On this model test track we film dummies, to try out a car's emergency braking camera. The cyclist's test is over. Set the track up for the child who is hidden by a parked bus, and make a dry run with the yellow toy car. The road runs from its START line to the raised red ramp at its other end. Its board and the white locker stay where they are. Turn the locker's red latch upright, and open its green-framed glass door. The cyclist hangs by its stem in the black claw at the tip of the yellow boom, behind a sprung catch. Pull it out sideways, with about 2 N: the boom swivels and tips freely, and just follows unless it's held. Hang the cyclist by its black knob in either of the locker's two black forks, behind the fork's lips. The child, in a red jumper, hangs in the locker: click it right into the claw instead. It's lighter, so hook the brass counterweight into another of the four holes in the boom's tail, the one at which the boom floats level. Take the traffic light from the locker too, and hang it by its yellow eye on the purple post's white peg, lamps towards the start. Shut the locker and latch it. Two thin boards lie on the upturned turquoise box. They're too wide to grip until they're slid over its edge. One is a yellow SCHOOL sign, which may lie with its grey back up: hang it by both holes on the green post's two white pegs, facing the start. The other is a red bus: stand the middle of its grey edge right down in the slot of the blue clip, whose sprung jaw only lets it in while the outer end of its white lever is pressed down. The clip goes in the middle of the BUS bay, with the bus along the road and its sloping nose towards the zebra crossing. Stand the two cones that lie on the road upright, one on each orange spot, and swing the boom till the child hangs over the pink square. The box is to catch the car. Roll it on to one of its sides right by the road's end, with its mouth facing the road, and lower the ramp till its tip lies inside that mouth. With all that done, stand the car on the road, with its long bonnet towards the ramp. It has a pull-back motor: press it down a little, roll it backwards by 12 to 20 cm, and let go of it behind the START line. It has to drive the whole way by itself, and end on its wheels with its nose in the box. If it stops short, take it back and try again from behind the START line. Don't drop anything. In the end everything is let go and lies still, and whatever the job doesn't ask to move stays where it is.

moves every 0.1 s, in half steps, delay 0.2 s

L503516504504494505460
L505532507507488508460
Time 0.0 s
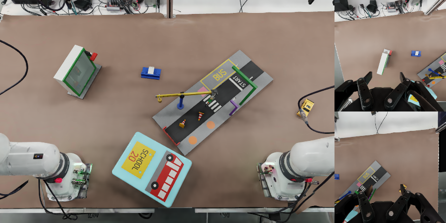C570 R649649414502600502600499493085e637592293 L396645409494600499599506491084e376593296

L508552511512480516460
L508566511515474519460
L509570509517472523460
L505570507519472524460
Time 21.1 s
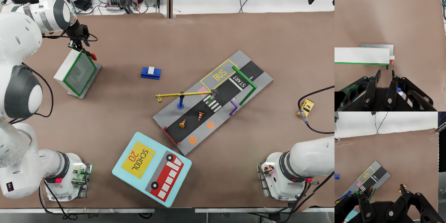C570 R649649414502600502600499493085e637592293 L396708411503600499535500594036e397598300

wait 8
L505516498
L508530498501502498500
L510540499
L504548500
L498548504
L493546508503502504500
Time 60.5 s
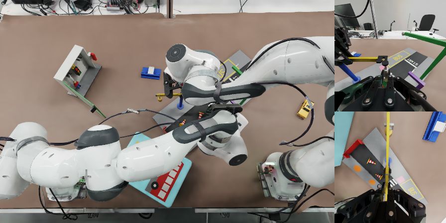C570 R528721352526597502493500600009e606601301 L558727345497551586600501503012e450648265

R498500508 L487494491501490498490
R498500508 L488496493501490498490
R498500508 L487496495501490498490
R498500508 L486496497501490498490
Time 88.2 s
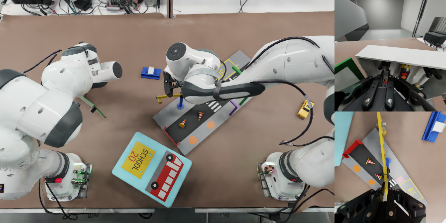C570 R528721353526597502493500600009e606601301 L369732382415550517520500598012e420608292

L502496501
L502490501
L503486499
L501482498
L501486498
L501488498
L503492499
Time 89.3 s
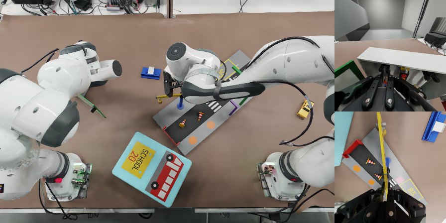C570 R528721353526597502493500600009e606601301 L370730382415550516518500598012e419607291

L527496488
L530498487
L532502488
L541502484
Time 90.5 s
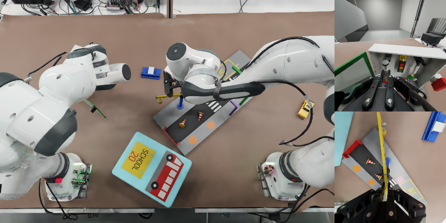C570 R528721353526597502493500600009e606601301 L380729379415549518521500598012e419606287

L525504484
L519506485
L514506487
L508506489
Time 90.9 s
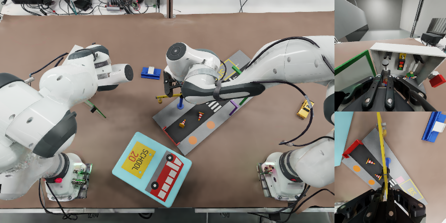C570 R528721353526597502493500600009e606601301 L383728378415549518521500598012e419606287

L507506490
L507506490
L507506492
L506504494
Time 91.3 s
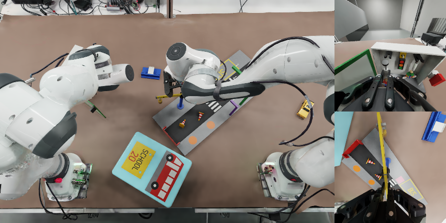C570 R528721353526597502493500600009e606601301 L383729377415550517520500598012e419606286

L502502496
hold
hold
hold
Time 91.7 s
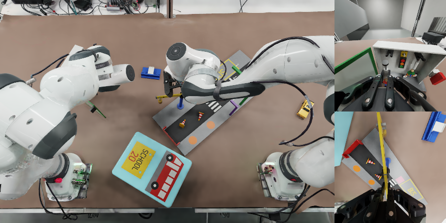C570 R528721353526597502493500600009e606601301 L384729376415550517520500598012e419605286

L516484495502506501490
L535468490500510500490
L564444483500516500490
L583426477500522500490
L588420477501524498490
L582424479501526498490
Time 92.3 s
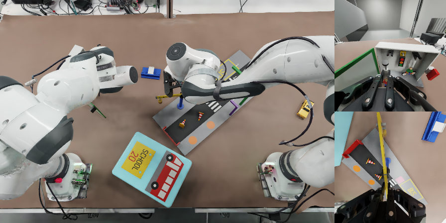C570 R528721353526597502493500600009e606601301 L392724373415549521524501597012e416603282

L580430478500526496490
L579434477500526496490
L578444474500524496490
L576452473502524496490
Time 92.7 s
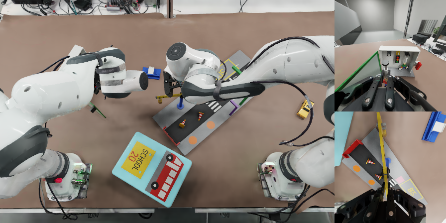C570 R528721353526597502493500600009e606601301 L405713368418549530535501594012e407597278

L577462471501524498490
L579470468503524499490
L564476478504520500490
L566480475504520500490
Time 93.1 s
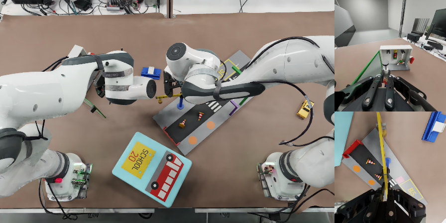C570 R528721353526597502493500600009e606601301 L417708361422551536543502590012e400594278

L568482471504520500490
L553486479504516500490
L557490470503516499490
L563494464503516499490
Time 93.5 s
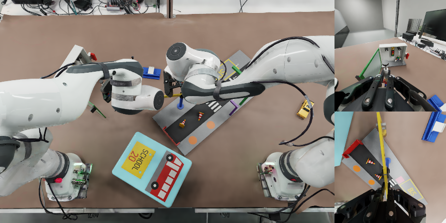C570 R528721353526597502493500600009e606601301 L426706355425550544551501586012e400594276

L553498470501514498490
L560498460501514498490
L563500455503514499490
L566500454503514499490
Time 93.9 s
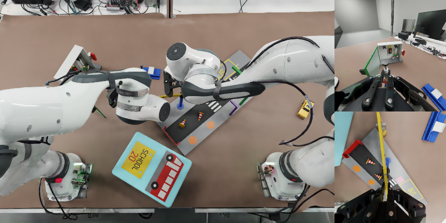C570 R528721353526597502493500600009e606601301 L434706350429550549558501582012e400594273

L572502451504516500490
L577502451504516502490
L561502467505512503490
L565504472506514506490
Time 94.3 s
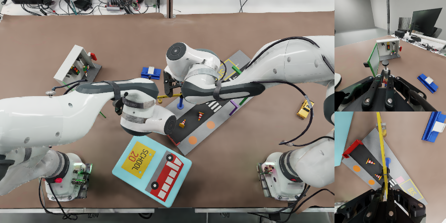C570 R528721353526597502493500600009e606601301 L444706341434553554564501577012e401594271

L572508473506514506490
L568508476506514506490
L579510477506516506490
L585514478505518507490
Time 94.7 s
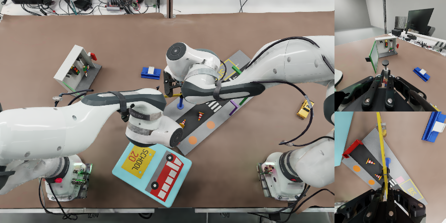C570 R528721353526597502493500600009e606601301 L452706334438553558568499573012e403595267

L597516480503520506490
L604520484503522506490
L591520492503518506490
L593524496503518506490
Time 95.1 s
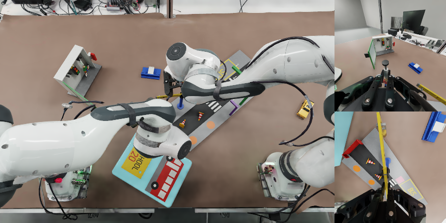C570 R528721353526597502493500600009e606601301 L463706329443553563573499568012e408598262

L598526499503520506490
L579526505503516506490
L587528508502518505490
L595532510502518505490
